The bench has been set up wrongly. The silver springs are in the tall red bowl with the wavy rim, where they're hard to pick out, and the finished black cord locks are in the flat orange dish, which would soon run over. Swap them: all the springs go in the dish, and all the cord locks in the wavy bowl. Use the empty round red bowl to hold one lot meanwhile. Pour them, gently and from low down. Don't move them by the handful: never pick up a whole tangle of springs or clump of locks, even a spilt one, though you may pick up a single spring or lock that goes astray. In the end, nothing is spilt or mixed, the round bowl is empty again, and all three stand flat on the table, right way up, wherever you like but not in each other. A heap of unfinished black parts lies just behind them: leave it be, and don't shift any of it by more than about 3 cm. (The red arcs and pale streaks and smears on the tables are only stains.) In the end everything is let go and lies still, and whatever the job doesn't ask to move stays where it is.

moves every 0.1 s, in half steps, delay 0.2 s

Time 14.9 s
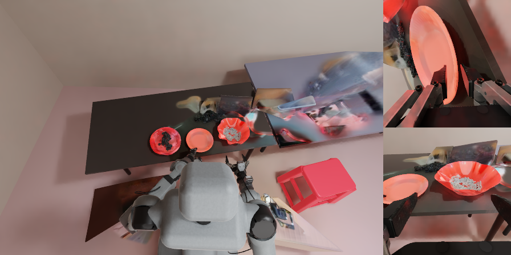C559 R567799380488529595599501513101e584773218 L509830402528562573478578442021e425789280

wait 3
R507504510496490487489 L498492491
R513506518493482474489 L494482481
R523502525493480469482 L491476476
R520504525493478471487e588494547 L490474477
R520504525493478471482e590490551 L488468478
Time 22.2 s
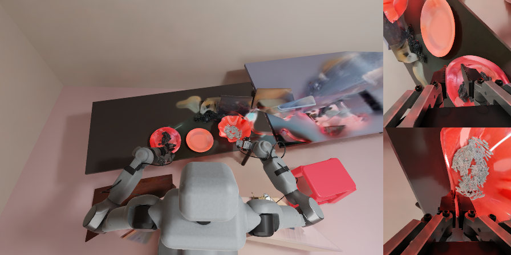C559 R581815412483578560518443580006e634760284 L475799392543570557458571444021e393766277

hold
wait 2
R478494520503490494494
R456488538508480488494
R450486537506480489494
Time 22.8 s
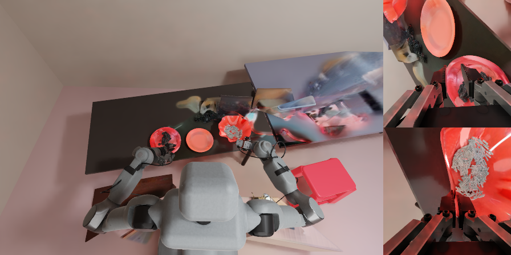C559 R579814415483578561512441579006e633760288 L475799392543570557458571444021e393766277

R452490536506480489494
R450488543509478486494
R453492535506482489494
R453496532508482485494
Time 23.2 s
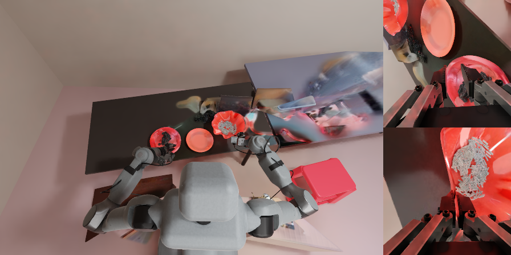C559 R570811422481576562497436577006e630761295 L475799392543570557458571444021e393766277

R450500534511480479494
R451504518512484481494
R464506503514492479494
R473508492517496477494
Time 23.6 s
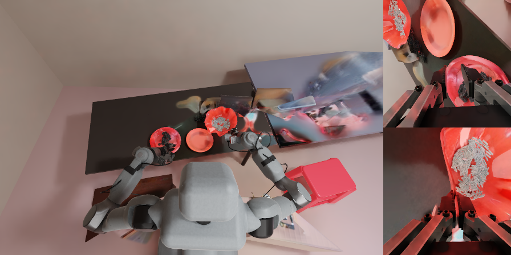C559 R562810428483573566480432570006e627762303 L475799392543570557458571444021e393766277

R474504489517496477494
R479506486515498478494
R481508488515498481494e485522492
R481506488515498481494e482526489
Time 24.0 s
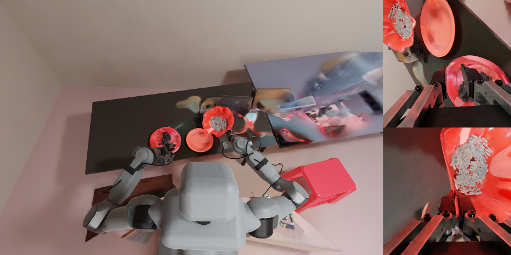C559 R559810428495566575467428561006e625764303 L475799392543570557458571444021e393766277

R484506488514498482494
R484502488512498484494
R485500489512500484494
R484498488511500485494e475532487
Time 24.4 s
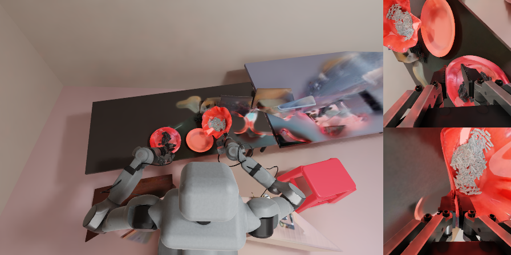C559 R558810426503557582456427552006e622768302 L475799392543570557458571444021e393766277

R484498488511498485494e470536482
R486500488509500486494
R488498490511500485494
R482496489511498485494e473530482
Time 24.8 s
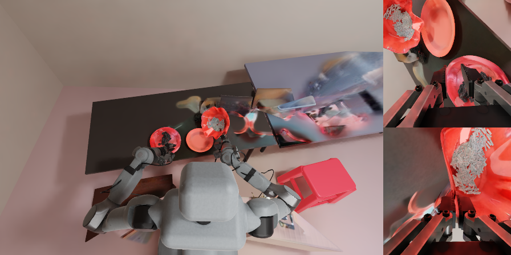C559 R556808425510549587447428546006e618772300 L475799392543570557458571444021e393766277

R482496486511498485494e466536474
R485496487509500486494
R486494488509500486494
R482492489512500486494e470528479
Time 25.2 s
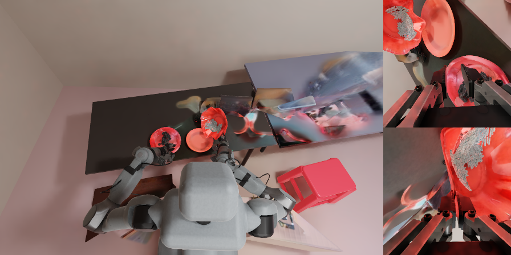C559 R554806423514539591439432539006e614777297 L475799392543570557458571444021e393766277

R484492488511500485494e463534471
R485498484509502486494
R489494488511502485494
R482496486511500485494
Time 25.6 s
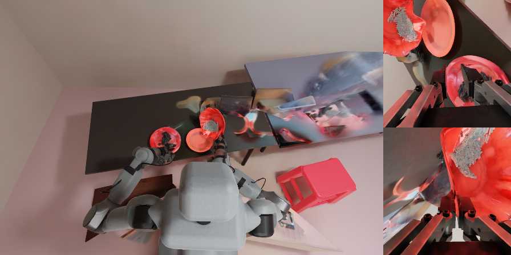C559 R551803422519529594431435533006e609781294 L475799392543570557458571444021e393766277

R482496486511498485494e467526470
R481496485511498485494e464530463
R485502484509502486494
R485498487509502486494
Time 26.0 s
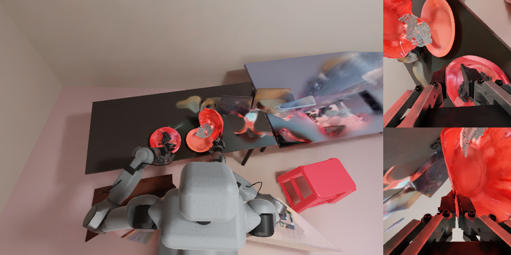C559 R548800419520518596424441527006e605784291 L475799392543570557458571444021e393766277

R482496486511500485494
R481496485511500485494e473518473
R481496485509500486494e469520469
R487496485508500488494
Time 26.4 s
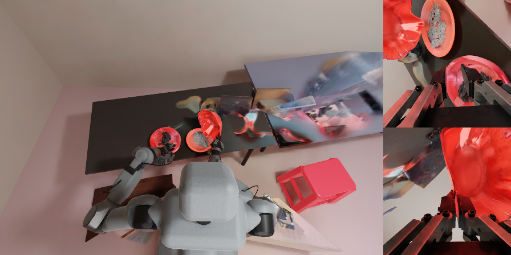C559 R545797417523505597417449522006e600787287 L475799392543570557458571444021e393766277

R491490490508500488494
R489484491505500493494
R488480492503500497494e485508487
R489470494503500497494e485508487
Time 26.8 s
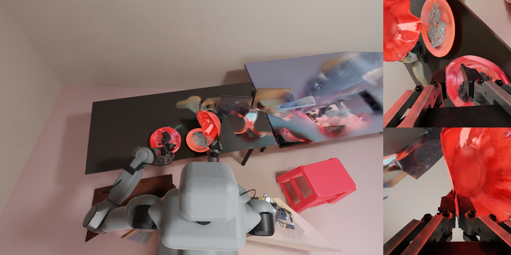C559 R543794415523499597413454520006e597789285 L475799392543570557458571444021e393766277

R495470494503500497494
R499480496
R499494499
hold
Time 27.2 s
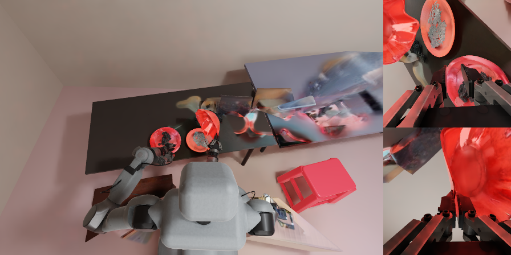C559 R542789415522497597413455519006e596790284 L475799392543570557458571444021e393766277

hold
R511512498492502512494
R522522494483506526494
R529520493483506532494
R526516493484506533494
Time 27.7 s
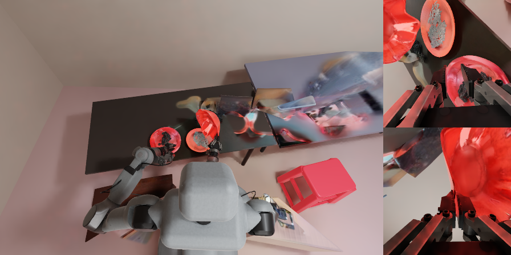C559 R544793414524506597418449524006e596790283 L475799392543570557458571444021e393766277

R530516494484506530494e491506473
R530516494484506530494e490506471
R530520494484506533494
R529516496484506533494
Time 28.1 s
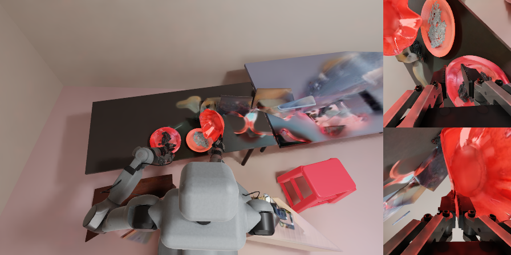C559 R551798413524526593435433536006e596790279 L475799392543570557458571444021e393766277

R533516497483506532494
R536516497482506530494
R538516498483508529494
R538516498484508530494e498502489
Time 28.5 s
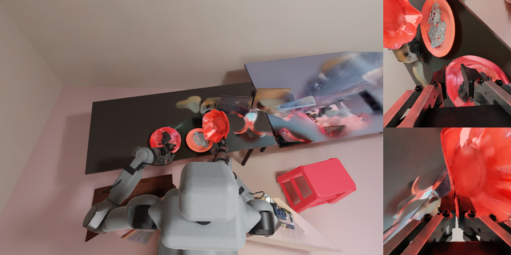C559 R555802412520542588451426546006e597790277 L475799392543570557458571444021e393766277

R537520499483506532494
R538520500483508532494
R542518502484508530494
R544520501484506530494
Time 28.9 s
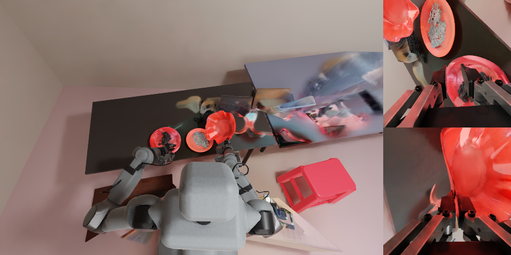C559 R562807412512557581472424558006e597790275 L475799392543570557458571444021e393766277

R547524501483508529494
R547526501482508530494
R545526502482506530494
R549524504482508530494
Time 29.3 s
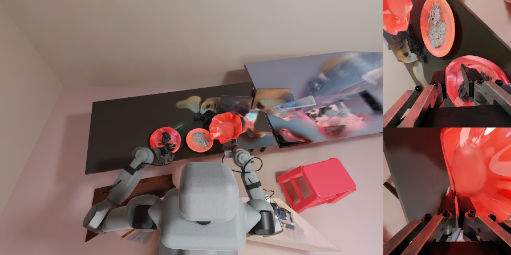C559 R569812412499569573492428568006e598790276 L475799392543570557458571444021e393766277

R545526505485508528494
R539524505488506522494
R530522500488504516494e522490512
R520520501491502511494e524488508
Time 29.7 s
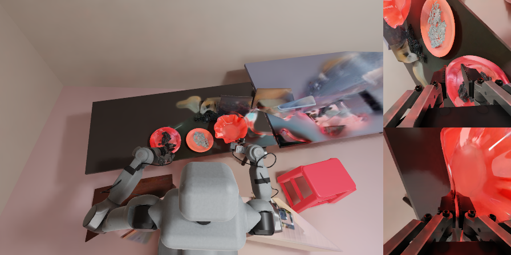C559 R577817412487575565509436576006e599789279 L475799392543570557458571444021e393766277

R513520502495502507494
R506520500
R504516499498500504494
R500518497497500506494
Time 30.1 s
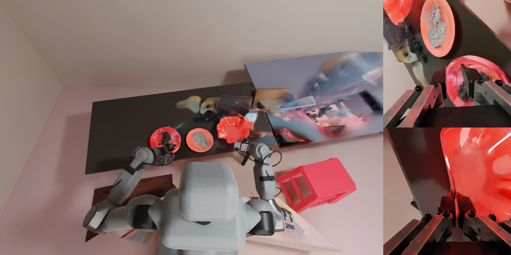C559 R580820413484577562513439578006e601788280 L475799392543570557458571444021e393766277

R504518499497502506494e513494499
R501516499e516492499
R503512497497500500526
R494508497499498501526
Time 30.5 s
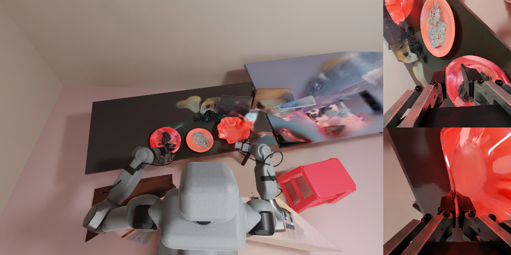C559 R582822413482577562516441579006e602787279 L475799392543570557458571444021e393766277

R496504498499498501521
R499506496497500500506
R499506496
R497506497
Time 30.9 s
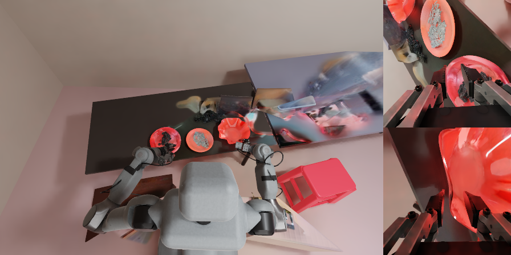C559 R581823413482577561516441579031e603787280 L475799392543570557458571444021e393766277

R497504497
R499504499
hold
hold
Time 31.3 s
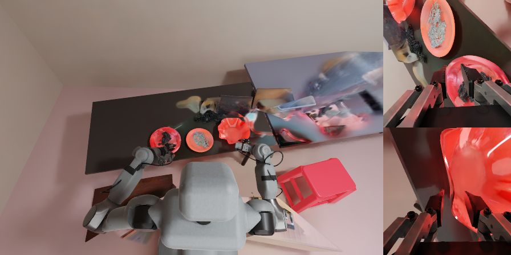C559 R581823413482577561516441580031e603787280 L475799392543570557458571444021e393766277

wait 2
R503482486 L493494501
R508462471 L487490501
R513442467 L482488501
R510436469 L482488501
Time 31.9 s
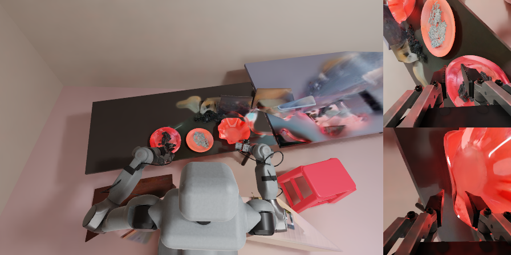C559 R582819409482578560516442580031e606786278 L473798392543570557458571444021e392765277

R491436476501494499500e548470494 L482488501
R474440480502490496500e557464503 L483488502
R450466489502484493500 L484490501
R428486495500480494500 L486490499
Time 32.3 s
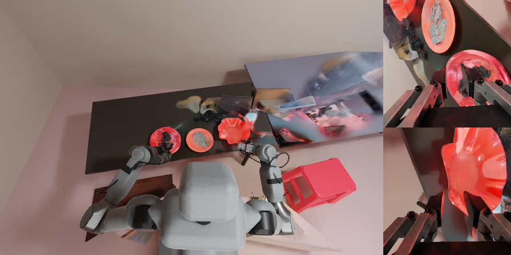C559 R581808404481578559513442581031e611783277 L470795392543570557458571444021e390763276

R431498495497482494500e527478530 L487492501
R429496499499482496500e531474534 L489492499
R431500498499480493500 L489492499
R422502498499478493500 L487492501
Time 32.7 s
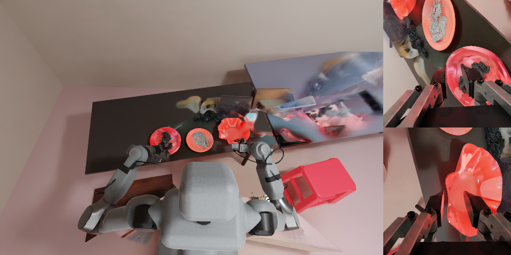C559 R565807403476580555498443582031e616778283 L468793392543570557458571444021e389761276

R450500499500486497500e516482529 L493496501
R452500501500488497500e520478531 L492496500
R446502500499484493500 L489496499
R424502496499480493500 L486492502
